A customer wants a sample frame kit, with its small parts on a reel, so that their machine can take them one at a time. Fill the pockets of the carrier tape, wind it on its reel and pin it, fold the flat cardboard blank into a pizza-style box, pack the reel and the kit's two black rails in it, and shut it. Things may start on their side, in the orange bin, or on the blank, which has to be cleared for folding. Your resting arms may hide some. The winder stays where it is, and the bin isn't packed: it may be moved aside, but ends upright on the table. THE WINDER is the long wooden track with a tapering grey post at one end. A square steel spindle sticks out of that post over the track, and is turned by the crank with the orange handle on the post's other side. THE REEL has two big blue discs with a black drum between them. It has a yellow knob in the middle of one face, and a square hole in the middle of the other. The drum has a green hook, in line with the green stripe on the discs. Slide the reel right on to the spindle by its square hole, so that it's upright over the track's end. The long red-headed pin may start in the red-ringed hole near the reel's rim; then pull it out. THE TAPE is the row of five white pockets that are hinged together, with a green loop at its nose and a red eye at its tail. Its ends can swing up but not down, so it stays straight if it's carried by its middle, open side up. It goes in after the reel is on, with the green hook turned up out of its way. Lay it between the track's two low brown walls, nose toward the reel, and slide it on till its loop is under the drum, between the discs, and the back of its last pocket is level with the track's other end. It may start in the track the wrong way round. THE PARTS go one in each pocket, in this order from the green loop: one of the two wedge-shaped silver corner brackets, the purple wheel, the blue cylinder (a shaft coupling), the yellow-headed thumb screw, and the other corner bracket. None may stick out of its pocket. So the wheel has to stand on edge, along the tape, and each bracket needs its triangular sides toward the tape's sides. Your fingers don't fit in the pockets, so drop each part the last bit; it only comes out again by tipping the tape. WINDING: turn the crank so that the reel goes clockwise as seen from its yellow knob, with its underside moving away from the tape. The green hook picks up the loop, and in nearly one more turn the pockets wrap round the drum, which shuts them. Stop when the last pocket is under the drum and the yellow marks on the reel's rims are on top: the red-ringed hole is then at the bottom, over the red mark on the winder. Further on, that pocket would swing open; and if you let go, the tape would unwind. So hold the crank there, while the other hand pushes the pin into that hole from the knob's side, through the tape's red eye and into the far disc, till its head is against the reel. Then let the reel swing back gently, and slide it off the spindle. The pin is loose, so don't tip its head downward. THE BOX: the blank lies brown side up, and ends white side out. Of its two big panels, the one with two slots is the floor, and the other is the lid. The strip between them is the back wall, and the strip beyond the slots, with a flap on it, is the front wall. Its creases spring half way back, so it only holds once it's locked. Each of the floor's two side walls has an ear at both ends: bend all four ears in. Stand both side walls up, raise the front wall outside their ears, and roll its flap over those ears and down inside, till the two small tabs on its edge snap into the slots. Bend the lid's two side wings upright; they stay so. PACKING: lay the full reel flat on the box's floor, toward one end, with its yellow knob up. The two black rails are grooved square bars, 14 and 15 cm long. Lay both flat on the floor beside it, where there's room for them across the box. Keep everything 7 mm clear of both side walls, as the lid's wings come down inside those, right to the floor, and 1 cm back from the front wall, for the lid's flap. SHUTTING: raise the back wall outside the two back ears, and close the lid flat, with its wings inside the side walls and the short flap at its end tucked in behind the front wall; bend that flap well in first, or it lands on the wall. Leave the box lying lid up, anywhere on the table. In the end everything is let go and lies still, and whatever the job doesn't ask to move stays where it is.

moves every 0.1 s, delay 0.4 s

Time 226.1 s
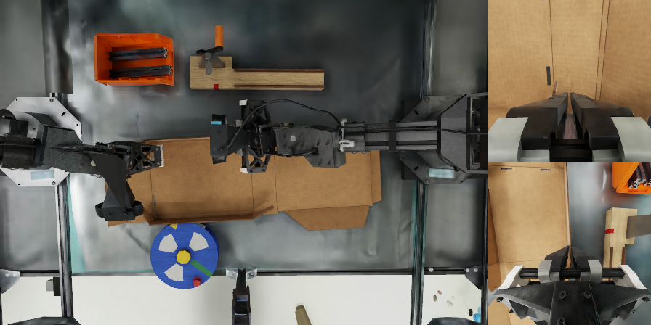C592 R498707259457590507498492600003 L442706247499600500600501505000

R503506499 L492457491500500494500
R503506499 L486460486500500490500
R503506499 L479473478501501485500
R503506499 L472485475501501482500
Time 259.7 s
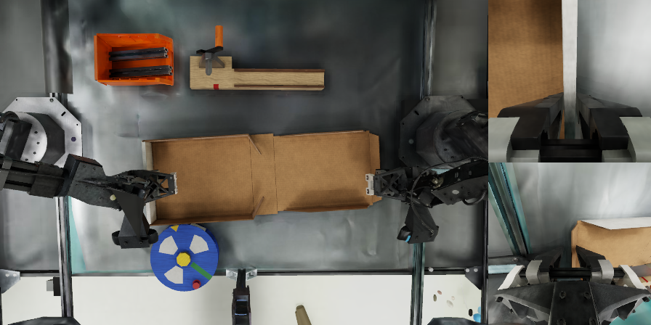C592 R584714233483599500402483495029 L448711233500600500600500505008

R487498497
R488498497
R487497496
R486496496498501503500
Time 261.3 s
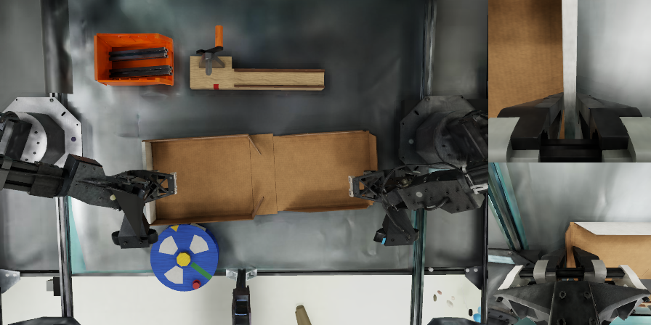C592 R580714233506600503400506494011 L447711233500600500600500505008

R495496498500501488500
R496496499500501488500
R496496499499501493500
R496496499499501497498
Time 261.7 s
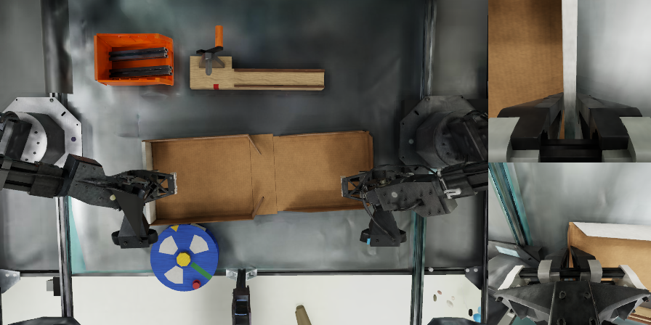C592 R579714232525597503403525495003 L447711233500600500600500505008

R496497499
R496497499
R496497499
R496497499
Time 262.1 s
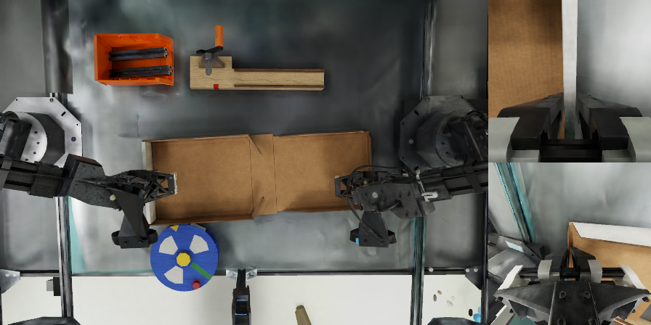C592 R579714232535594504407535495003 L447711233500600500600500505008

R496497499
R497498499
R496498499
R497498500
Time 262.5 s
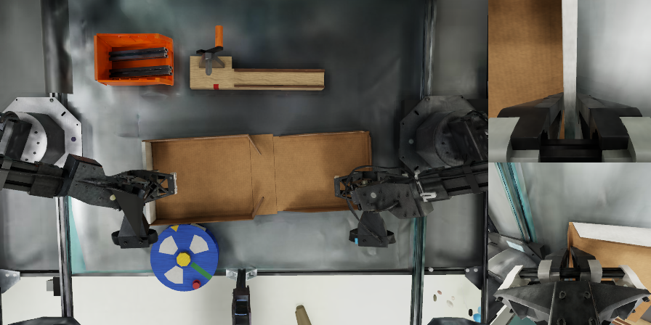C592 R579713232536593504407536495003 L447711233500600500600500505008

R497499500
R497499500
R497499500
R498499500
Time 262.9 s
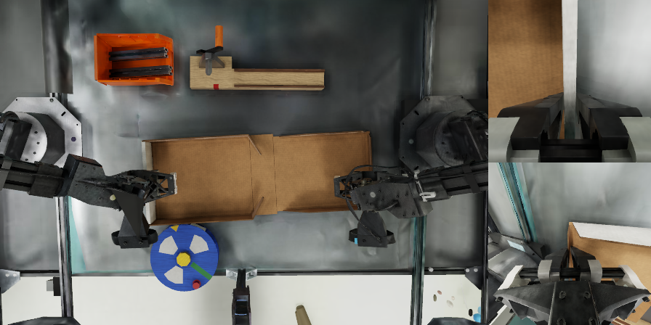C592 R579713232536593504407536495003 L447711233500600500600500505008

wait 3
R499500500500500501518 L501501501500500499521
R499500500500500501518 L501501501500500499521
R500501501500500500513 L502499500500500499516
R503501501 L503498499
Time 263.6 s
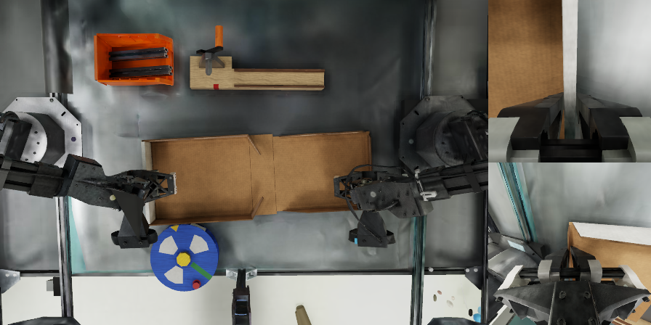C592 R579713232536593503407536495003 L447711233500600500600500505008

R503501501 L503498499
R504501501 L503498499
R503501500 L503498499
R503484500 L502480499
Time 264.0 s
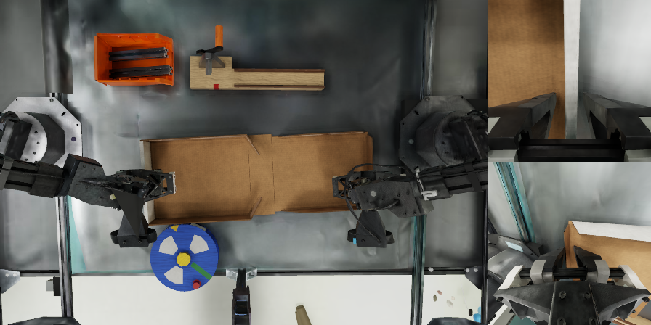C592 R577713232534594502406534496019 L446711233499600500600501505026

R503466500 L502462499
R496457504501503503526 L503455506498495499500
R491457509502507506526 L504457513497490498500
R484469516503511510514 L504470525495484498500
R479481522504515513500 L505482532494479498500
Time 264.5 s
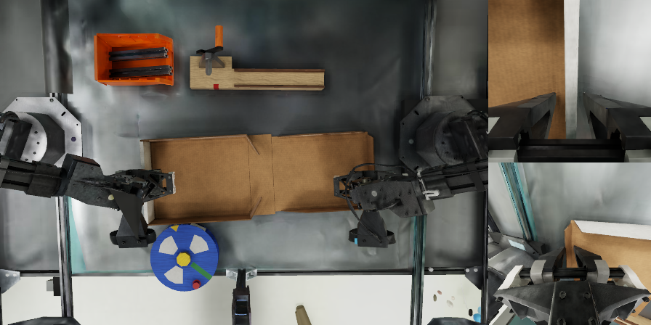C592 R578708232535593503407536496019 L446706233499600501600501505027

R477488524504517515500 L505489536494477498500
R477490525503518515500 L503492537494477499500
R478491525502518515500 L500494536493477500500
R480492526502518514500 L500495537493477501500
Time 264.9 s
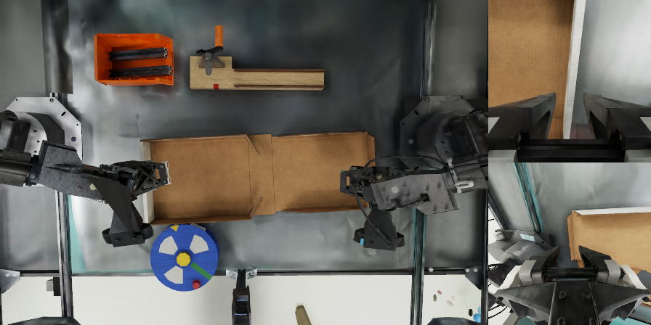C592 R575697236528596503404528505044 L447696239501600497598500518027

R480493525501518514500 L500495536493477501500
R479493525500518514500 L501494536492477501500
R479492525499519514500 L503492536492477501500
R479492526498519514500 L505492537492477501500
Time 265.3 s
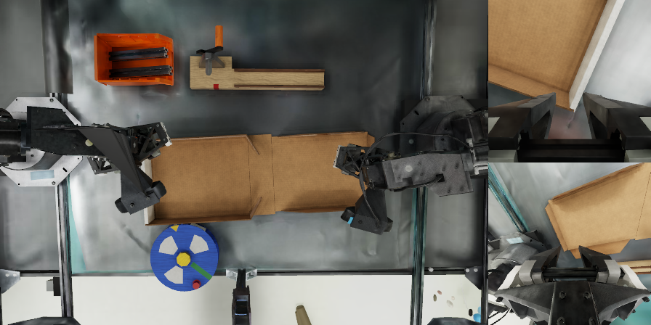C592 R567693246509600502405508529044 L449692253504599489588501548027

R479492526498518515500 L505492536492478501500
R478492525497518515500 L505492537492478501500
R479493524496518514500 L505492537492478502500
R478492524495519514500 L505492537492478503500
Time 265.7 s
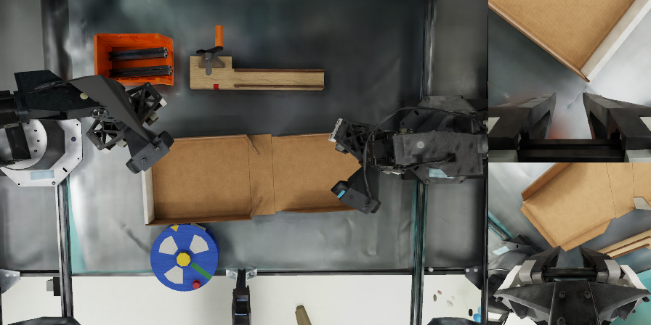C592 R560690255492600502413493549044 L448691266506598482571508570027

R478492525494519515500 L505492537492477503500
R478491525494519515500 L505492537492477503500
R478491525493518515500 L505492538491478503500
R477490525492517515500 L505491538491478504500
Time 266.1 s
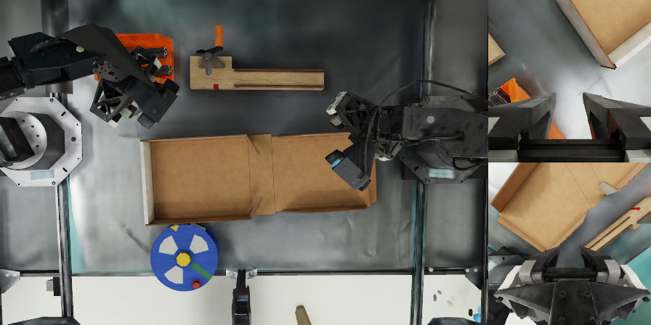C592 R553687264476597501428481567044 L449689279509596475550517585027

R477491526491517515500 L505499533492480504500
R477491526490517515500 L505507527493483503500
R476490526490517515500 L505518515496490501500
R475489527489517515500 L505525505498495500500
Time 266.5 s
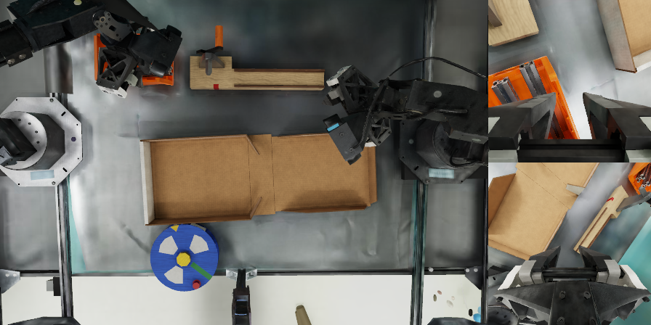C592 R546684272459591500448476582044 L450687291511594468524529593027

R474488528489516515500 L504518500
R474487528488516515500 L501509497
R475487527488515515500 L500502497
R478488524489514513500 L500501497
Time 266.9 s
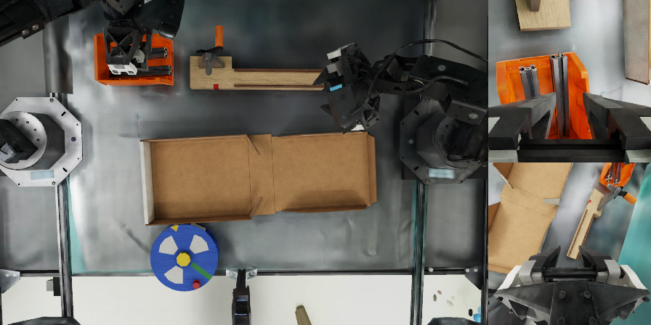C592 R539682280445583499467480592044 L452692298513593465510534594027

R482489520491512511500 L500501497
R487492514495507507500 L500500497
R489493512495506506500 L500501498
R490493511495505505500
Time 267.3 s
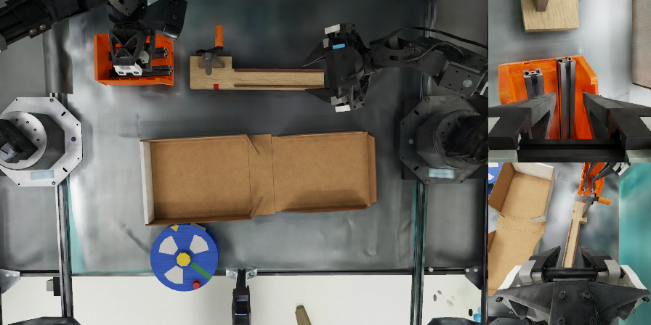C592 R532679288432573498485489598044 L452694298513593465509534594027

R490493511495505505500
R491494511496505505500
R491494510496504505500
R491494510496504505500
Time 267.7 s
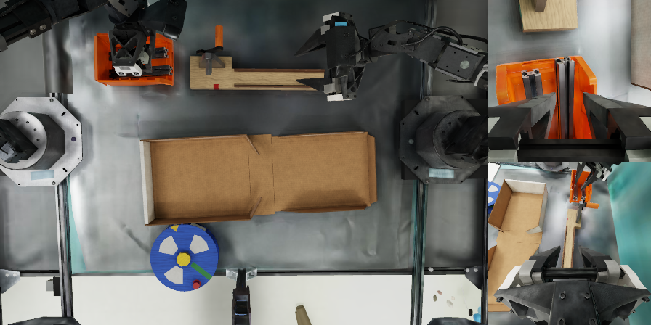C592 R529678291427569498492494599044 L452694297513593464509535593027

R491494510497504505500
R494495508498503504500
R495496506499502502500
R496496505
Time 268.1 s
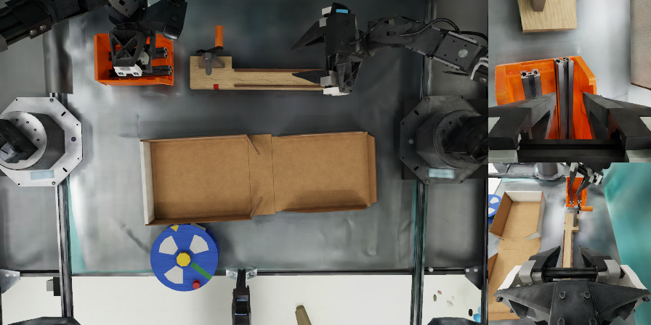C592 R527677294424565498497499600044 L452694297513592464509535593027

R497496504
R497496503
R497496503
R498497503
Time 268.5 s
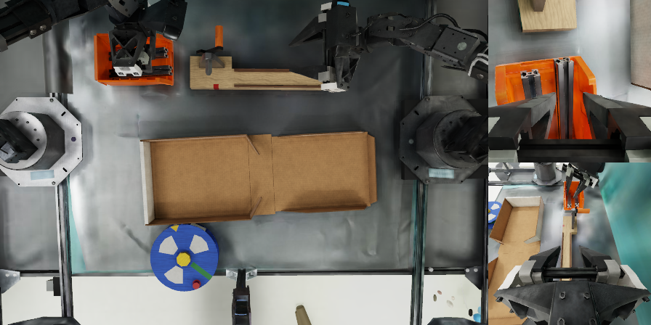C592 R526676295422563499498500600044 L452694297513592464509535593027

R499499502
hold
hold
hold
